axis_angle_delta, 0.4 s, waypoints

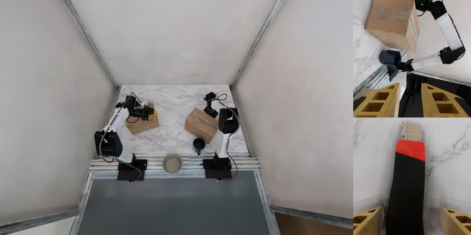R 428 -319 14, 21 -25 -94, -71 -70 3, 61. L 278 128 246, 1 -96 -26, 6 -26 96, 22. Camera -157 1 984, 49 -1 -87, -1 -100 1

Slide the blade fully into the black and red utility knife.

right position: -0.6 0.1 4.6; rotation: 0.73 -0.64 -0.24 0.9; gripper: 6.2
left position: 0.0 0.0 0.0; rotation: -0.35 -0.61 -0.71 0.6; gripper: 2.2
